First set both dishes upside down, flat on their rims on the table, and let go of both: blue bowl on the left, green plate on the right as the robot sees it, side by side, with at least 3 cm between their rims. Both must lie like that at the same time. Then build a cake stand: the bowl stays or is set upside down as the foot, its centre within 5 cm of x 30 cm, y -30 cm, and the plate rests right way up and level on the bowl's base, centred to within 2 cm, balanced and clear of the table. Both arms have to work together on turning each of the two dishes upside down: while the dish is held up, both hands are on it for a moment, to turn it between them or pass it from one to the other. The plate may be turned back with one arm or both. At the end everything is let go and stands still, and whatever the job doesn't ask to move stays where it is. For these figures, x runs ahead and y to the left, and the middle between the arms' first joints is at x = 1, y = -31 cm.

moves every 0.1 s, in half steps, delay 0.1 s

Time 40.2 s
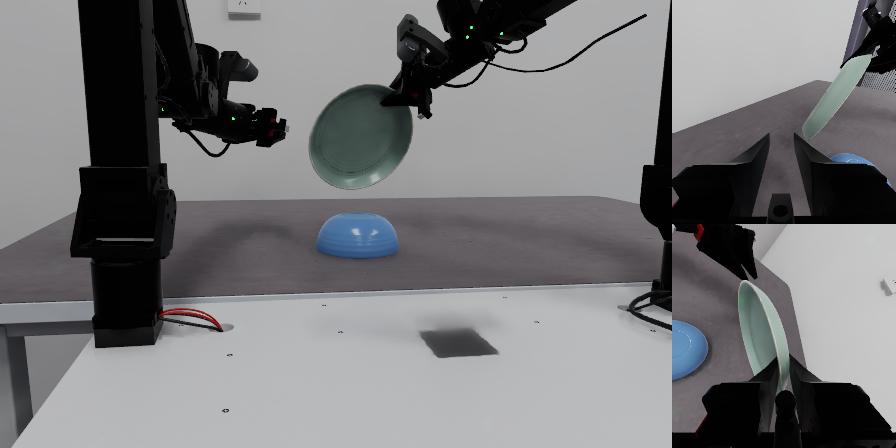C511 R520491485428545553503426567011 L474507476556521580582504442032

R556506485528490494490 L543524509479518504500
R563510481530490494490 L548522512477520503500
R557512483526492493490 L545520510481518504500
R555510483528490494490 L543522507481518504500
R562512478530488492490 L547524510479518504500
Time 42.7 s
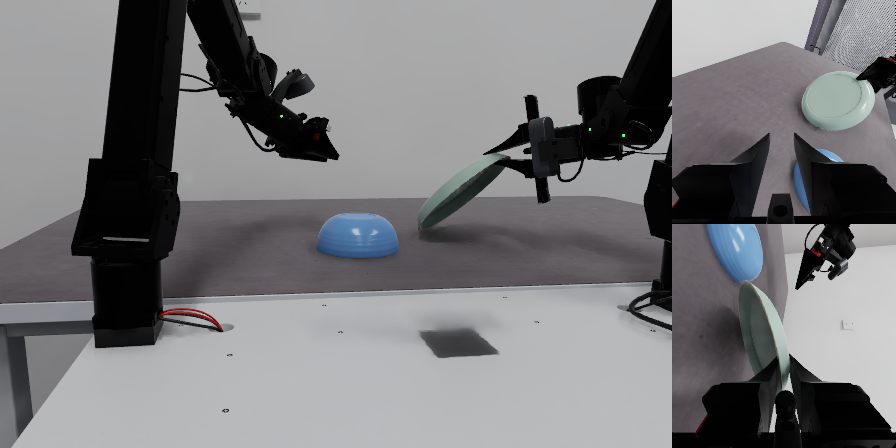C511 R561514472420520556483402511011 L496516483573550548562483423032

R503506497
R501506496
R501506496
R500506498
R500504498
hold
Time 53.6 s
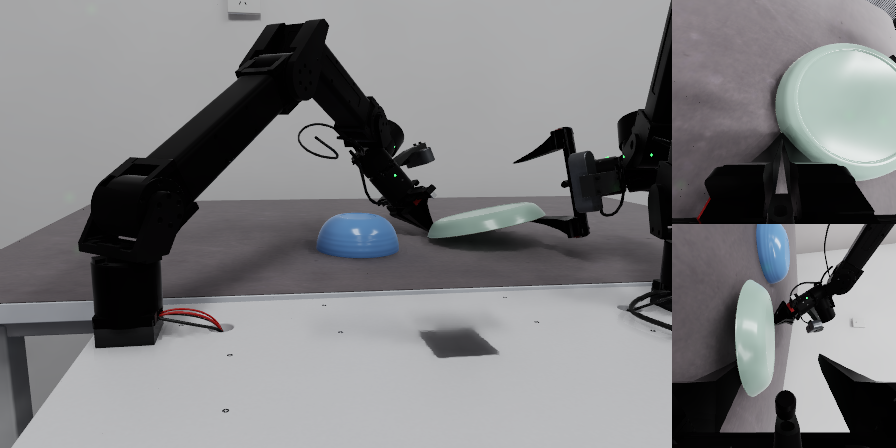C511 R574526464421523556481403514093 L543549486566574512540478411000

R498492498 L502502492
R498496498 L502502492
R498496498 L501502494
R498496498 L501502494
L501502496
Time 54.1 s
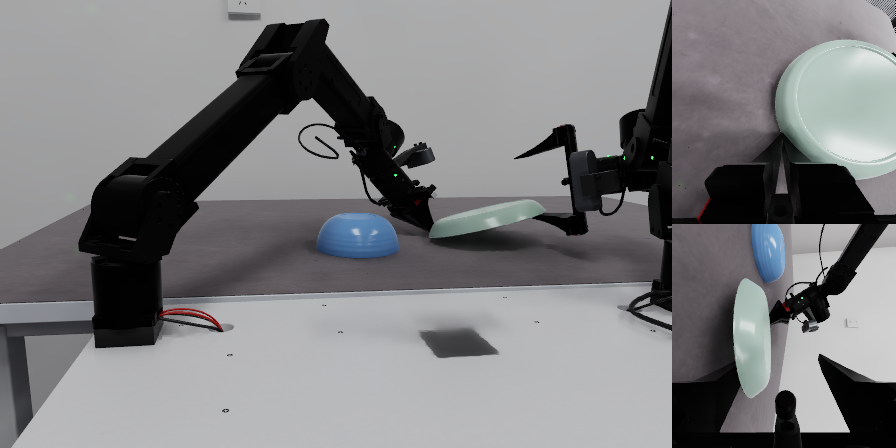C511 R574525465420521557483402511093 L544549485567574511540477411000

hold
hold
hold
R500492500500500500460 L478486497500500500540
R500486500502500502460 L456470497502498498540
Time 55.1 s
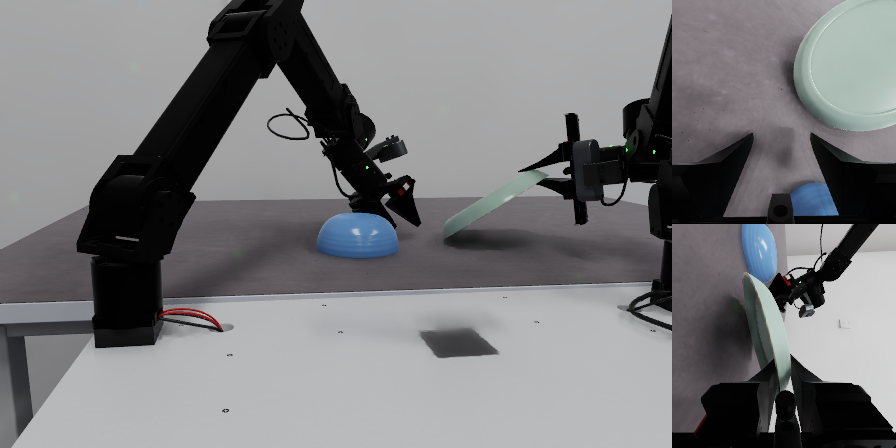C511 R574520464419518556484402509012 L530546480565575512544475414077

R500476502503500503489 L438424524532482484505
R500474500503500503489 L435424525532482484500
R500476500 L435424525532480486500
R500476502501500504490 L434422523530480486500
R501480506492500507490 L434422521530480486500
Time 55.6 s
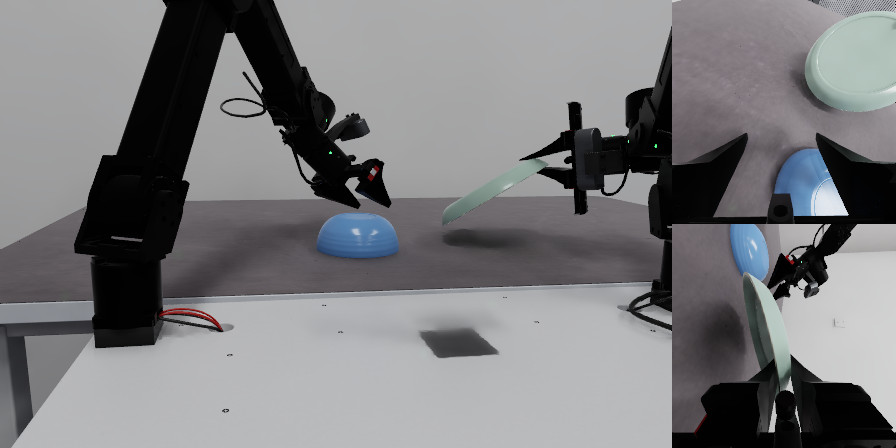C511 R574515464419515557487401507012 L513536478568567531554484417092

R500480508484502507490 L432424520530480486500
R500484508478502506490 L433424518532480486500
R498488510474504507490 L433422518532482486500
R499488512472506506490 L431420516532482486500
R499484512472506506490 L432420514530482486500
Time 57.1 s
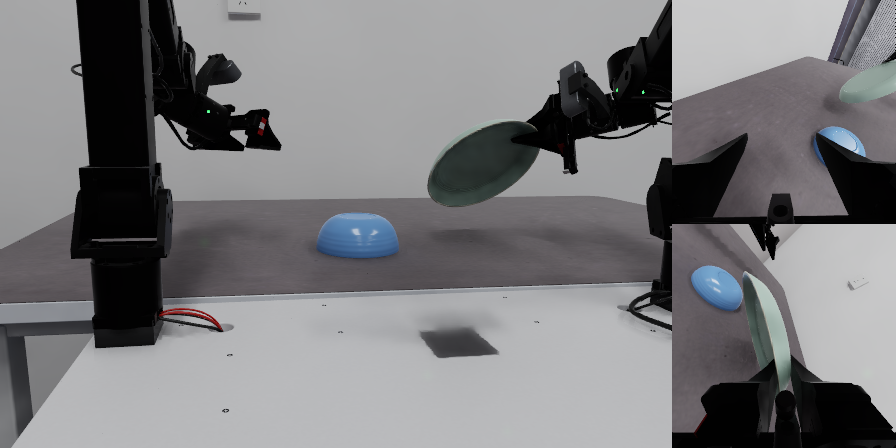C511 R571505469420527554512420559012 L465511471560541569577494436092

R489486506475508511490 L429450477514502503500
R489486506477508511490 L429448477514502503500
R485488505472510515490 L455454488516502503500
R480488506468512518490 L482462498516502503500
R477488503465514519490 L495464505516502503500
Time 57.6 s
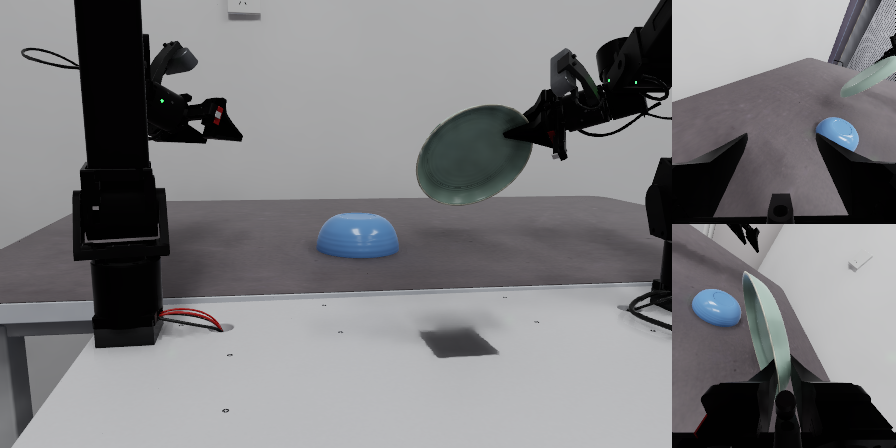C511 R568504470420530552524436573012 L452508465561540568576493436092

R477488503465516519490 L492466507514500503500
R475490503465516519490 L492466507513500505500
R473492502465516519490 L492466507513500505500
R471494500465514519490 L495472505512500502500
R471494500467516520490 L497484503508500502500
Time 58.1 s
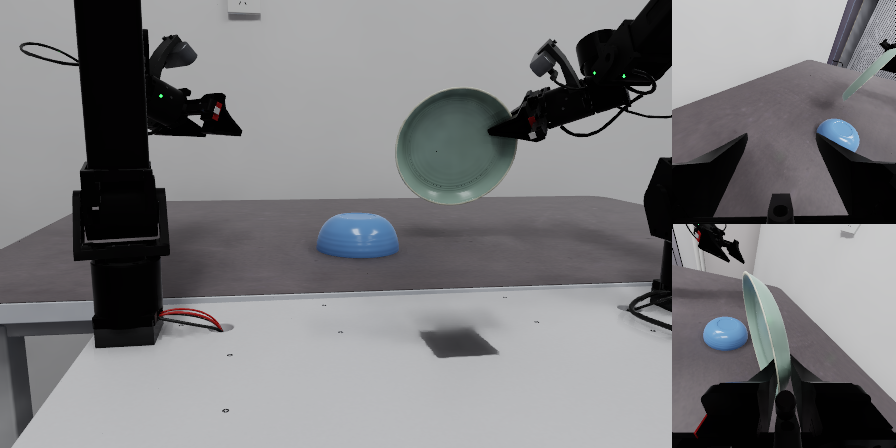C511 R561503469421534551540465585012 L451505466561538570576497435092

R472494498467516520490 L498492502
R470496498469516520490
R468500497469516520490
R468500497469518520490
R468500495469518520490
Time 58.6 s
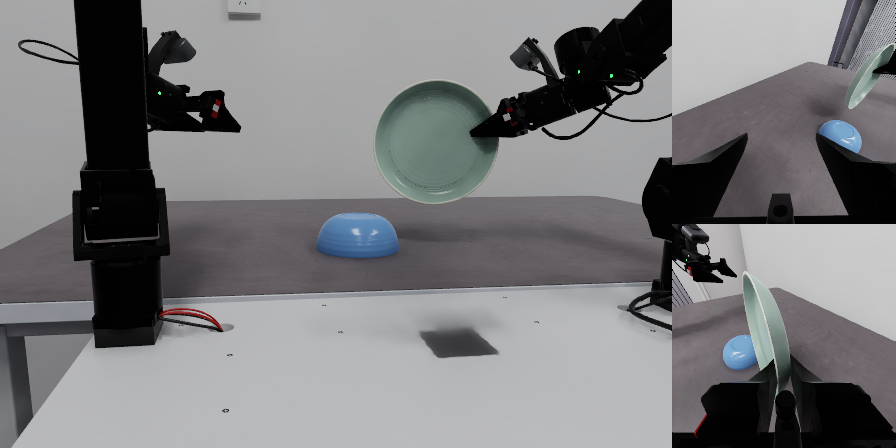C511 R553505467421537549552497585012 L451504466561537571576499435092

R468502495469518520490
R467504493469518520490
R467506493471520520490
R466506495471520520490
R466504495471520520490
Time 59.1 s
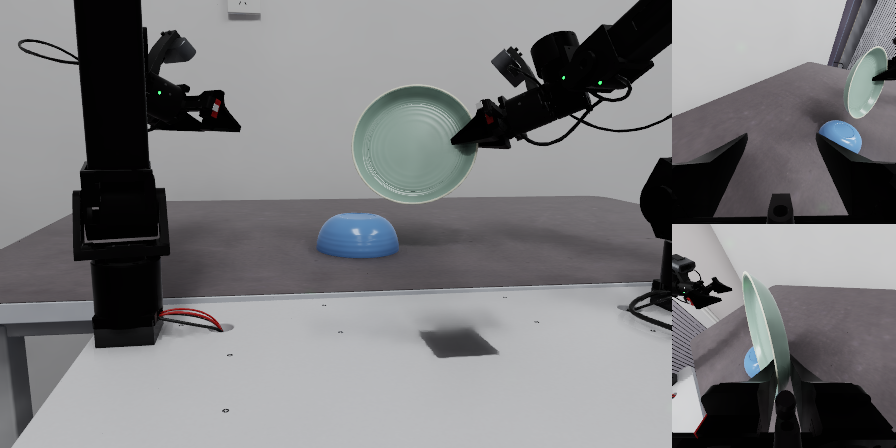C511 R546509463422540548560526575012 L451504466561537571576499435092

R466506495473520521490
R467508493471520520490
R467508493471520520490
R465508493473520521490
R467510493473520521490
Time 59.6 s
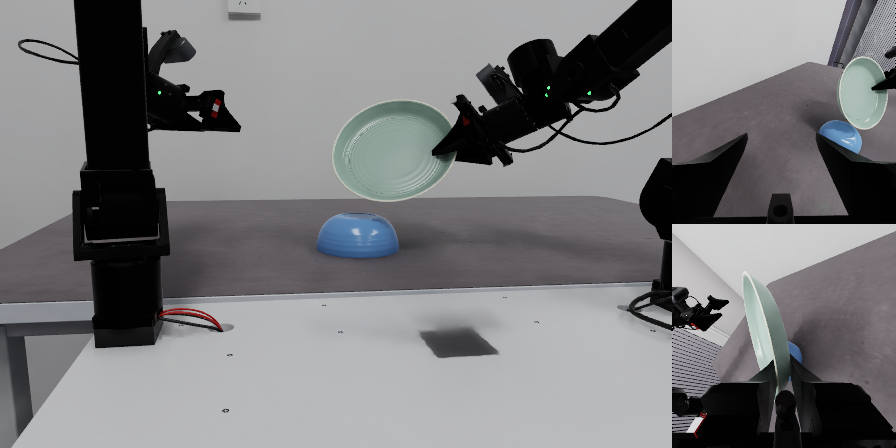C511 R537514458423542547563557553012 L451504466561537571576499435092

R469508493473522521490
R471508494473522521490
R469510493473522523490
R471510494475522523490
R473508494475522521490
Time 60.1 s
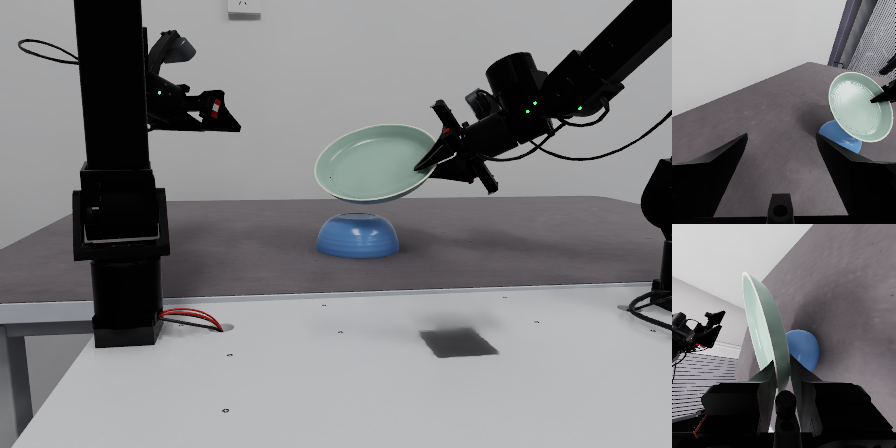C511 R530520453423545546560575528012 L451504466561537571576499435092

R475508495475522521490
R477508495475522521490
R485502501485516515490
R489498504487514514490
R489500504487514514490
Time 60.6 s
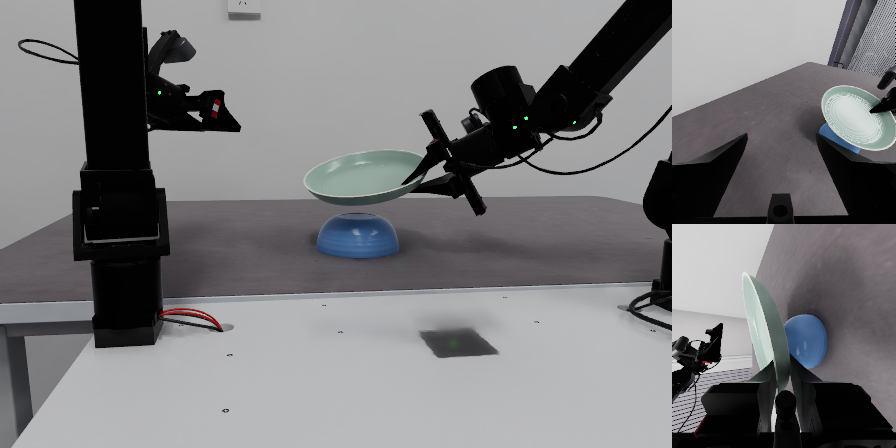C511 R524525449424546546551586499012 L451504466561537571576499435092

R488502499487514514490
R493496505496512509490
R492494507496510509490
R492496507494512509490
R491500502492512510490
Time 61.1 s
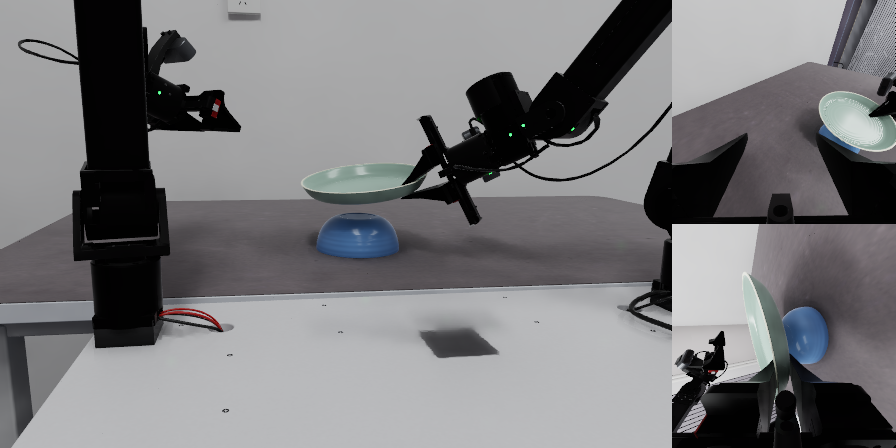C511 R522528447424546545544588484012 L451504466561537571576499435092

R491500502492512510490
R492496507496510509490
R496490509503506505490
R498488510505504503490
R498488510508504502490
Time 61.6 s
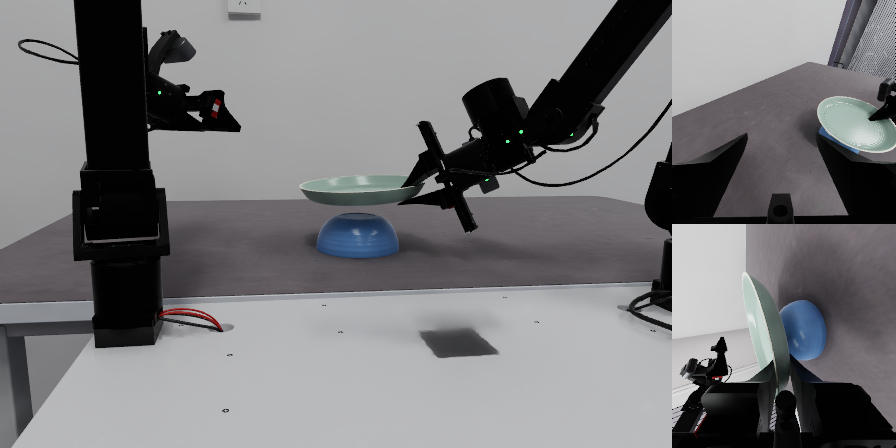C511 R521530446424547545539588474012 L451504466561537571576499435092

R498488510508504502490
R500488510508504502490
R498490508
R499494504
R500496502
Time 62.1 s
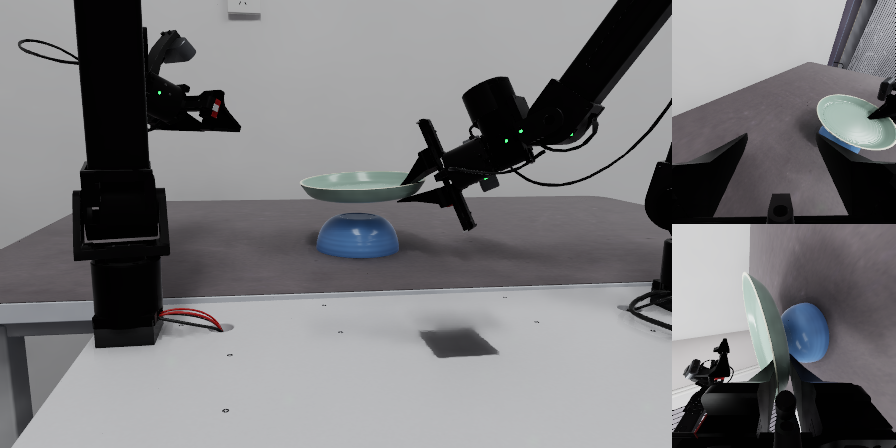C511 R521529447425545548538589476012 L451504466561537571576499435092

hold
hold
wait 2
R497510497495500503490
R495520495492500509490
R495528493490498508490
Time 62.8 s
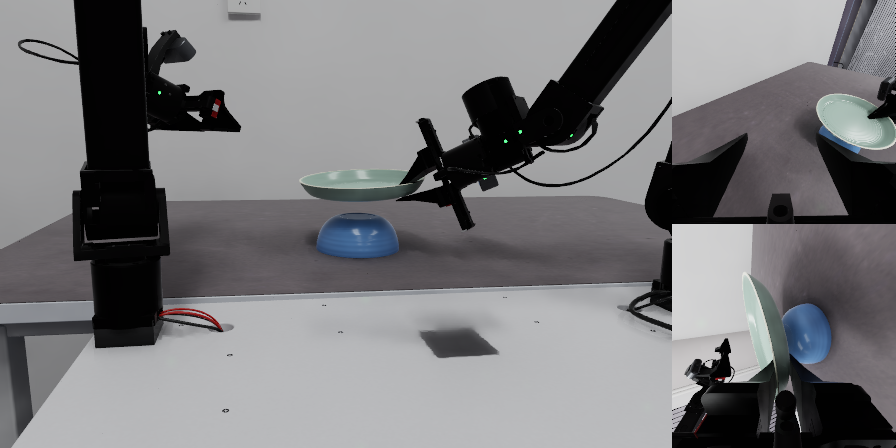C511 R521529447424544548537590476012 L451504466561537571576499435092

R497524493492498507490
R497518497495500505490
R498516498
R498518498
R499518496495500503490
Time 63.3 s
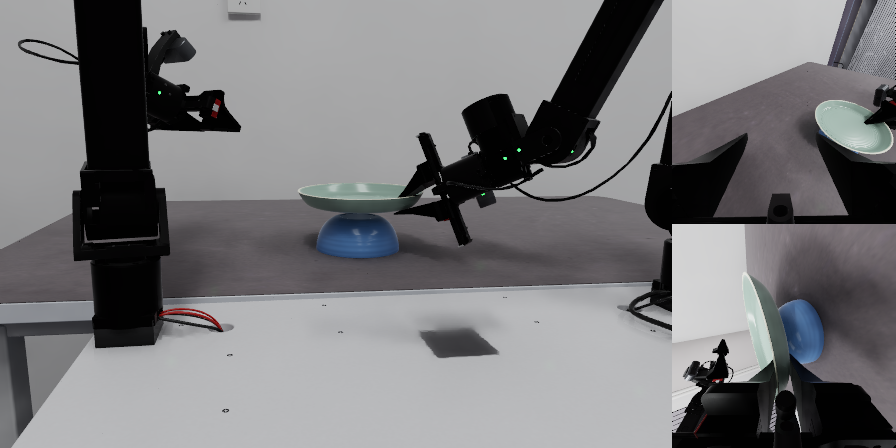C511 R520534446423543546534590473012 L451504466561537571576499435092

R499520496
R499514496
R501508496
R501504496
R501506496
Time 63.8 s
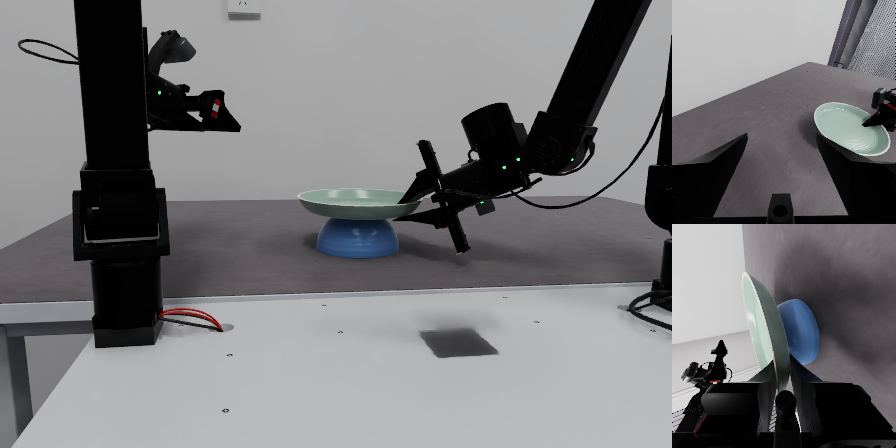C511 R520536446422543546533590472012 L451504466561537571576499435092

R501506496
R501506496
R501504496
R500504498
hold
hold
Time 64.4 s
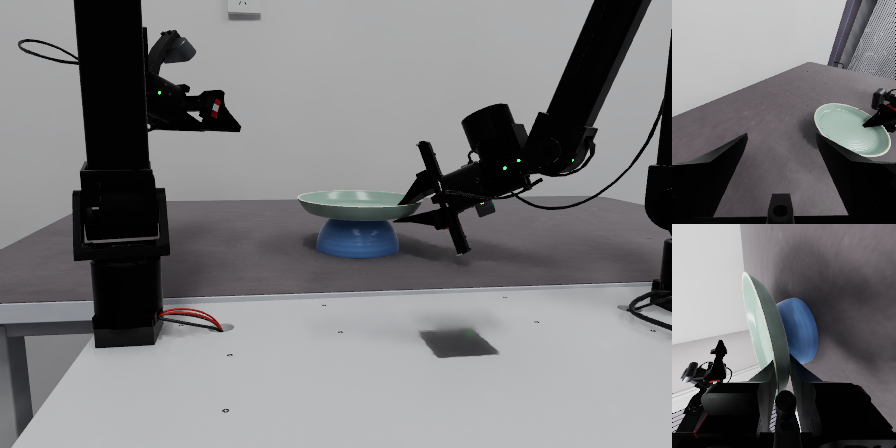C511 R520537446422543546533590471012 L451504466561537571576499435092

hold
hold
R500500500500500500540
R500500500500500500540
R502500500498500500540
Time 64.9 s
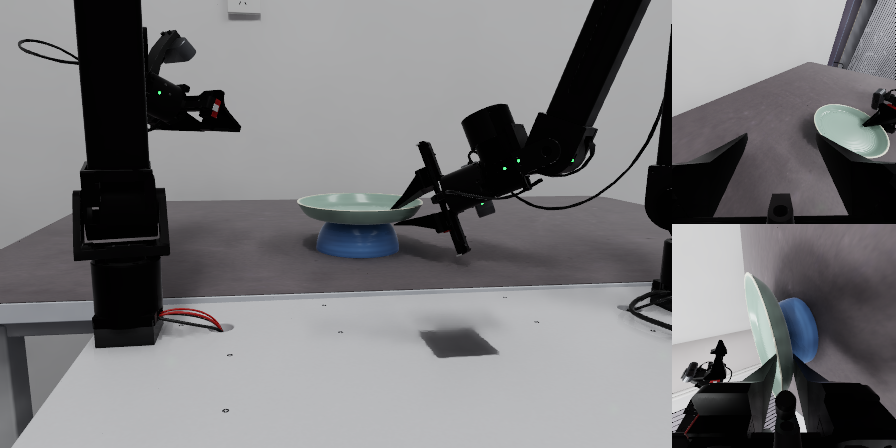C511 R520536446422543546532590471031 L451504466561537571576499435092

R502504498498500500540
R502504498498500498537
R502502500498500498522
R502504500500500498507
hold
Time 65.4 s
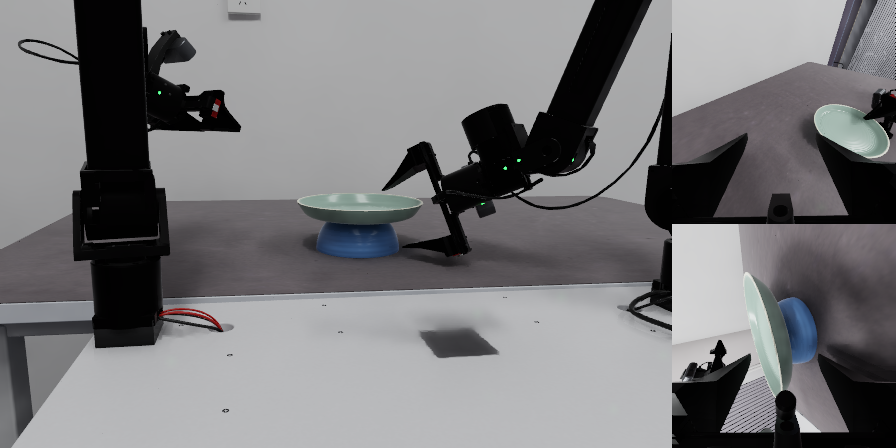C511 R520537445422543545533590471092 L451504466561537571576499435092

hold
hold
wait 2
R516492491
R532482482
R549470472
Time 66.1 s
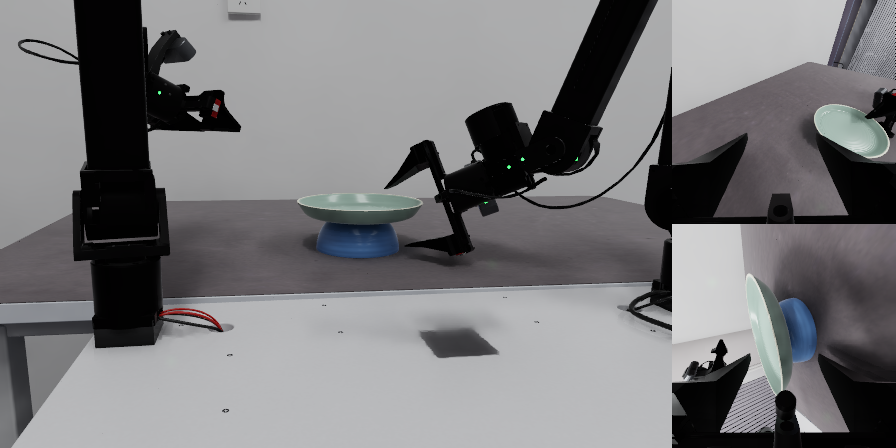C511 R521536445422543546533590471092 L451504466561537571576499435092

R557466463
R555456463
R550450466495498497500
R543444470495498495500
R536438473495498495500
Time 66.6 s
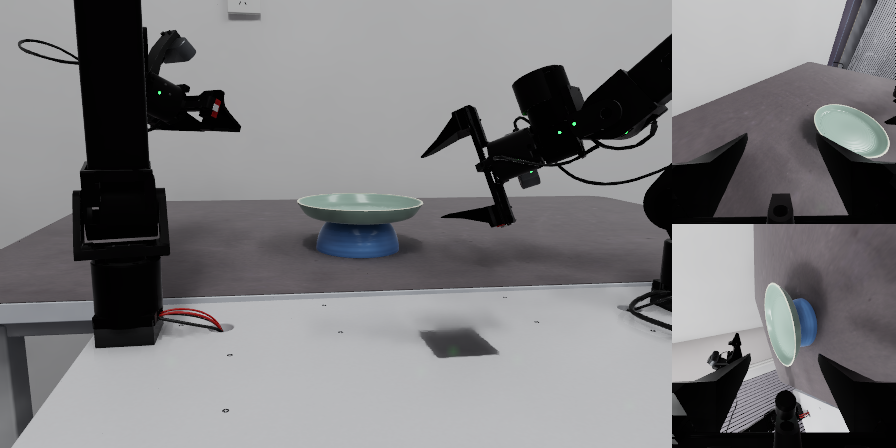C511 R534522438421540547531591473092 L451504466561537571576499435092

R520464482495498495500
R508496490495498497500
R503508495
hold
hold
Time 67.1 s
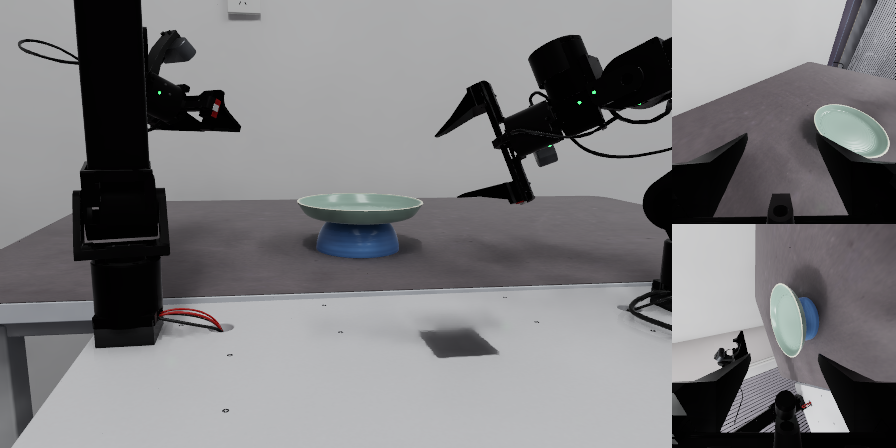C511 R537516436422542546532590471092 L451504466561537571576499435092

hold
hold
hold
hold
hold
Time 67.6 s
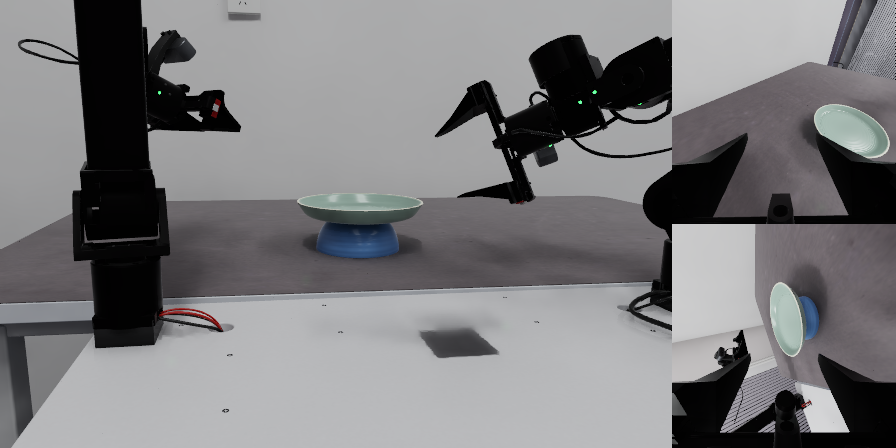C511 R537516435422542545532590471092 L451504466561537571576499435092

hold
hold
hold
hold
hold
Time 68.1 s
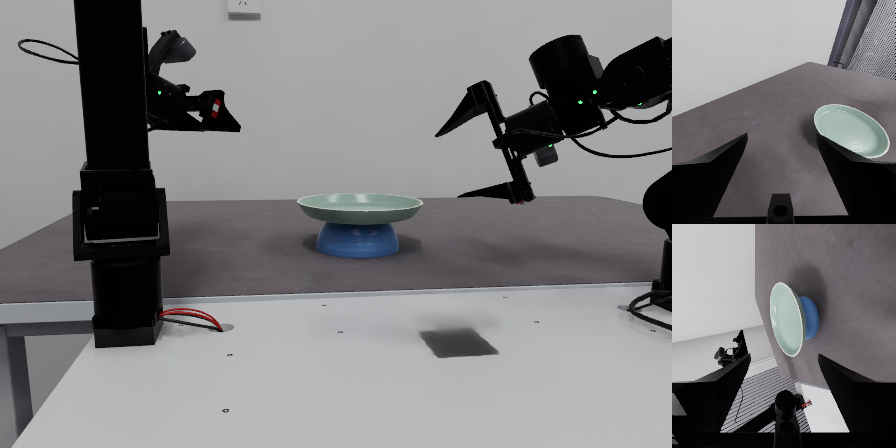C511 R537516435422542545532590471092 L451504466561537571576499435092

hold
hold
hold
hold
hold
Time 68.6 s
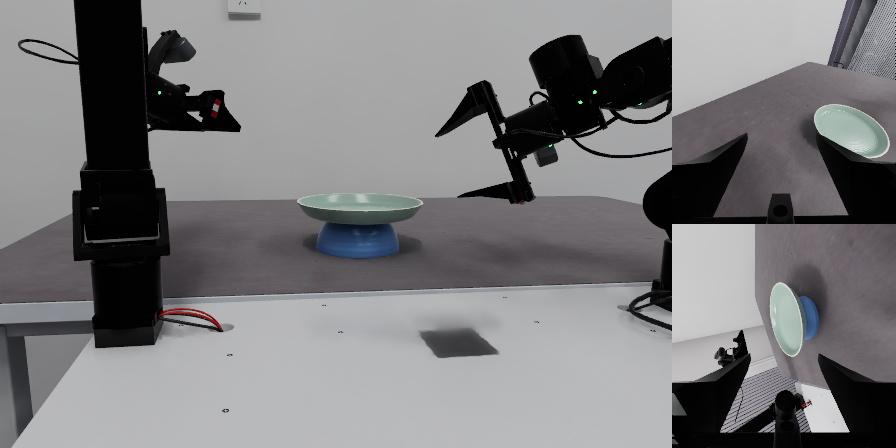C511 R537516435422542545532590471092 L451504466561537571576499435092

done
